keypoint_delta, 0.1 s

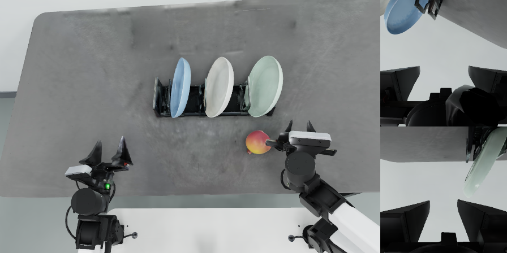R 243 741 283, 20 27 94, -98 2 20, 41. L -284 754 249, 9 4 99, -90 43 7, 87. Camera 916, -7 93 36, 100 7 0

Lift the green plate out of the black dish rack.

R452485535537509471552526486
